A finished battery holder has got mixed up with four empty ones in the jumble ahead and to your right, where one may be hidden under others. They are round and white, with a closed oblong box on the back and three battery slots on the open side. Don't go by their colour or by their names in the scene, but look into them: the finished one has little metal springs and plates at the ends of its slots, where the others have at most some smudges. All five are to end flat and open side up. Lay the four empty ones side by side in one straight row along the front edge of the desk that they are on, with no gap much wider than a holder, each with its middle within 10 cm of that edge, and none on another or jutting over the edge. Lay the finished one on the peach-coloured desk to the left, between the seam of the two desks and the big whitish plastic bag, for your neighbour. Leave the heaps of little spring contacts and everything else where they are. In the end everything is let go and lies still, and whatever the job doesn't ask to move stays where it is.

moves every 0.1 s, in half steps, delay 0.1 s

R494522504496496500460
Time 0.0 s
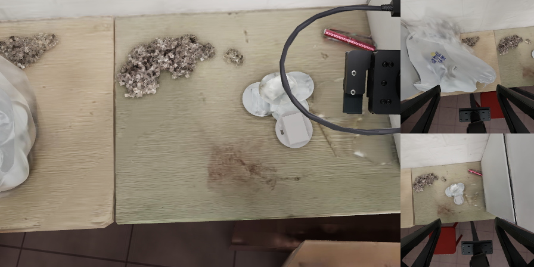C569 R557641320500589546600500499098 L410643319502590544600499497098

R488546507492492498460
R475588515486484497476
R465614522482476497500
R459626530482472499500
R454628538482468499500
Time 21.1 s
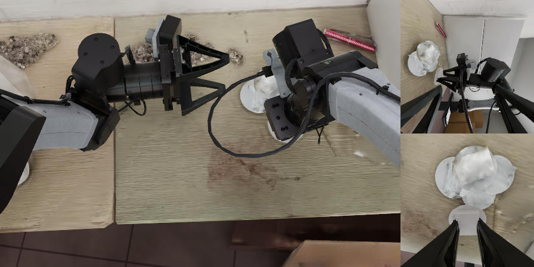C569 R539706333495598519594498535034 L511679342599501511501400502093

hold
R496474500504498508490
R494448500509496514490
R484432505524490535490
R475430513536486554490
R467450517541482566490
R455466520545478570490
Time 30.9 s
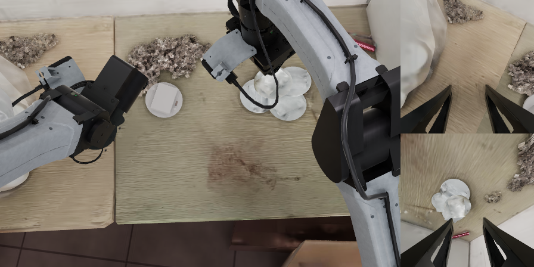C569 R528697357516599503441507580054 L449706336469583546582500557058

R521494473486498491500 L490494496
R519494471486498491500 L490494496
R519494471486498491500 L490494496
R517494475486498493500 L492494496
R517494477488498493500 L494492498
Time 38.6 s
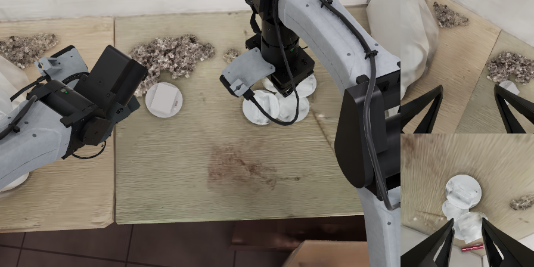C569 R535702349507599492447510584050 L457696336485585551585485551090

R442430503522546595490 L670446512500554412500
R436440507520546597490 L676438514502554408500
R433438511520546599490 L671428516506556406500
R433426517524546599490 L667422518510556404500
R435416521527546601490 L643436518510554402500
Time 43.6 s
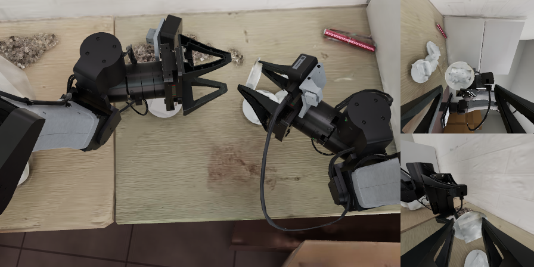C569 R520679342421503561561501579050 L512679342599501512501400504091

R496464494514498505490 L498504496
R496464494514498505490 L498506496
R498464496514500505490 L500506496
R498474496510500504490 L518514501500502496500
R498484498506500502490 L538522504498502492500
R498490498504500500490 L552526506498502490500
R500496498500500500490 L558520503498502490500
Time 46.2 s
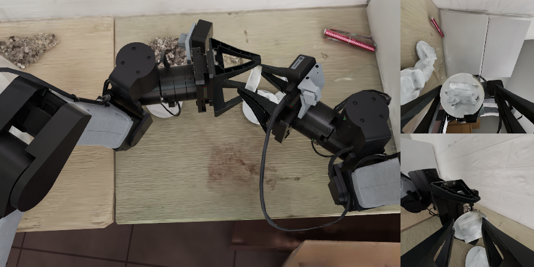C569 R520681342421506561561503579050 L524684344599495511495400505091

R498480498508500502490 L498504500
R498480498508498502490 L498506500
R498482498508498502490 L498504500
R500484498506498502490 L498504500
R500486498506500502490 L498504500
R500488498 L498504500
R500490498 L498504500
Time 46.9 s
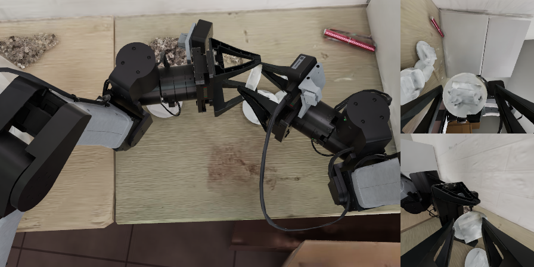C569 R520680342421504561562502579050 L524684344599495511495400505091

R498492498 L498506500
R500494498 L498504500
R500494498 L498504500
R500494498 L498504500
R500494498 L498504500
R500494498 L498504500
R500494498 L498504500
R500496498 L498504500
R500496498 L498504500
R500496498 L498504500
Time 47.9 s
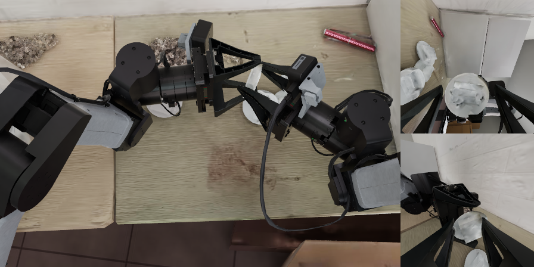C569 R520680342421503561561501579050 L524684344599496511495400504091

hold
hold
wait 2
L500502500500502500464
L500500500500502500464
L502500500500502500481
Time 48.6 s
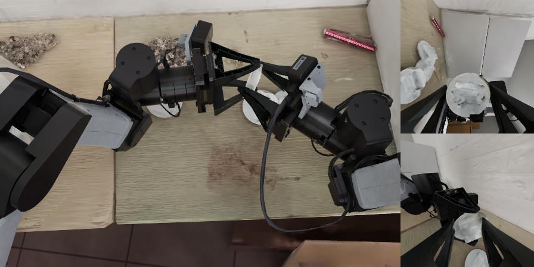C569 R520680342421503561561501579050 L524684344599496511495400505070

L502500500500500500491
L502500500500500500491
L502500500500500500491
R500498500500498500519
R500498500500498500519
R500498500500500500516
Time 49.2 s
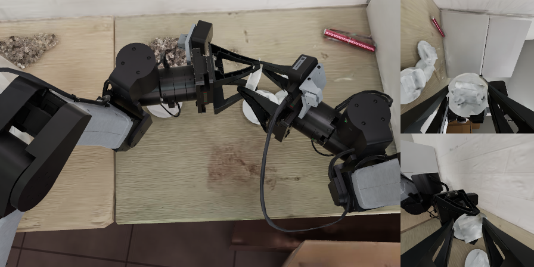C569 R520679342421503561562501579060 L524684344599496511495400505065

hold
hold
hold
R514502493494504498500 L476502505504500504490
R529502485488508495500 L452506510508500510490
R534502492470518493500 L430512491519502529490
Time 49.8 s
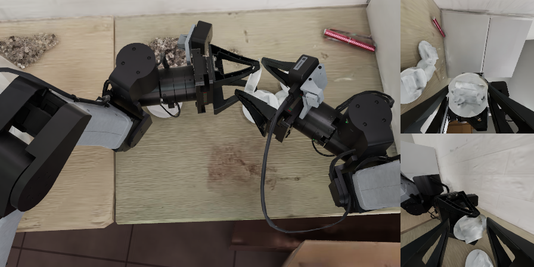C569 R520678340421502562562501579068 L523686344599497511497400505065

R534508504452528488500 L417504472532504543490
R531522519435536485500 L424484449546510554490
R527540529421542482500 L437480433553516560490
R519554533411546480500 L439504423551516568490
R517568527403548478500 L432538419545512576490
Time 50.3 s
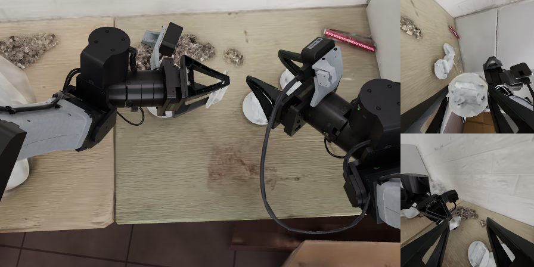C569 R524670342432519571574513566068 L509685339597523513525404484065

R507576514401550476500 L424556418540510582490
R498576506403552476500 L424556416540510584490
R472586495403552474487 L424546416544510582490
R456596488403554472487 L420538418546508582490
R445600480407554472493 L415534424546508582490
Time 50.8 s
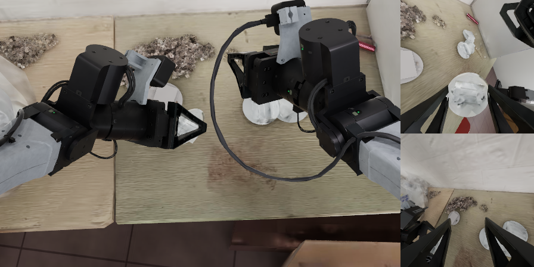C569 R516673348453559566588531535059 L497691324578560519562433459065

R441592473411554470500 L413532432548506582490
R449582472419552472500 L411546438548504580490
R453574470425550473500 L407560440548502580490
R465570466433546473500 L422570462537498562490
R468566465437540473500 L443570487528496543490
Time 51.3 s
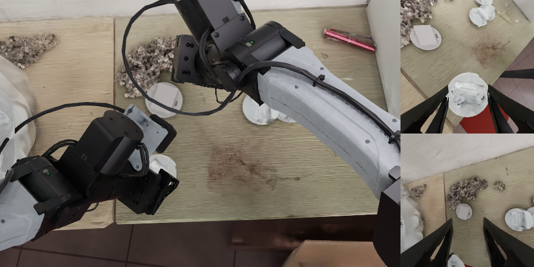C569 R497683348474587542595530497055 L484700307546583533577482439064

R474570463441536473500 L465538510521492523490
R476574465443532473500 L487510521518494507490
R490586465451524476500 L503488520514496499490
R500594464457518478500 L507484514510498496490
R518574461467512480500 L504488510508496496490
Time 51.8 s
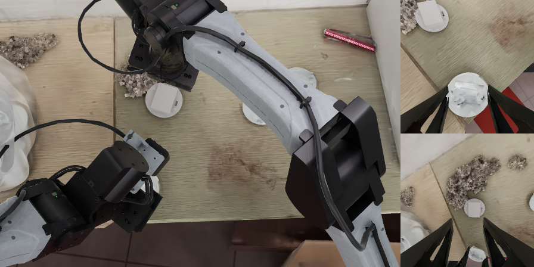C569 R485692348486597522594520473055 L477708306532586540579499439064

R519548469477506485500 L504488508506498496490
R515526477484502489500 L504488506506498496490
R513520481488500491500 L504490504
R511520484488500491500 L504490504
R511520484488500491500 L502490504
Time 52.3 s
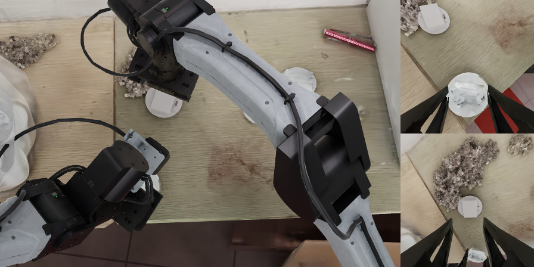C569 R486697346491598515594514468055 L478708306532585541580499439064

R511520484488500491500 L502490504
R511522484488500491500 L502490504
R511524482488498491500 L502490504
R511524484488498491500 L502490504
R511524484488498491500 L502490504
R513524485490498492500 L502490504
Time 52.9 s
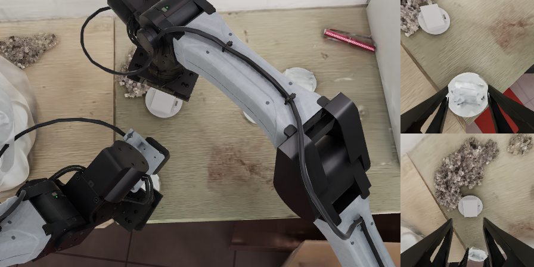C569 R485697346490598515593514467055 L477708306532585542580500440064

R513524485490498490500 L504490502
R513524485488498489500 L504492502
R515524483488498489500 L502496502
R513524485488498489500
R513524485490498490500
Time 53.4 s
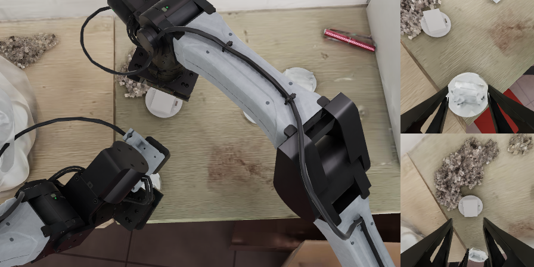C569 R485697346490598515593515467055 L478707307533584543580500440064

R513524485490498490500
R513550485486496489495 L500508500
R515574483481492487495 L500520498498498500490
R517594481477490487500 L500528498
R519608481475488485500 L502532496498498504490
R517602481479490487500 L504528498
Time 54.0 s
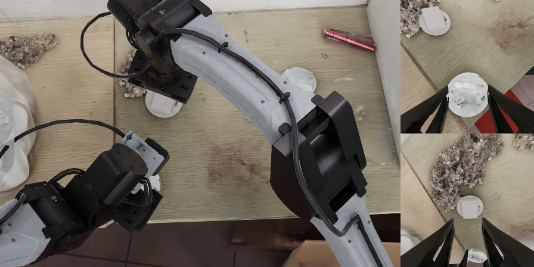C569 R485702345491599512594512469051 L478709307533584543580500440064

R515586483482490489500 L506522500
R515570487486494491500 L504516502
R514560491488494491500 L502514502
R517558489488496491500 L500514500
R519558487486496489500 L500516498
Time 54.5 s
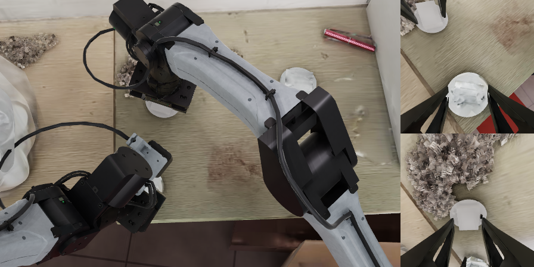C569 R484710345492599508595510471051 L479711307532584544580501440064

R519552485486496489473 L498516496496498502518
R519546487486496489473 L496516496496498502518
R521546487486498489486 L496516494496498502513
R521546487486498489490 L498514496
R521546485486498489490 L498512496
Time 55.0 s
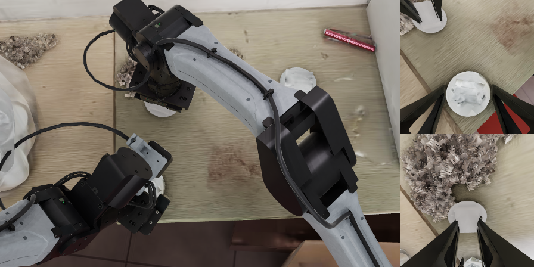C569 R484711345491599508595511472034 L479712307533584544580501440081

R521546485486498489490 L498512496
R519512487488498491490 L498482496498498500500
R519478489492498494490 L500450494500498498500
R510472494496498496490 L494442492498500500500
R504470498500498498490 L494444492
R508480496 L492470492494500504500
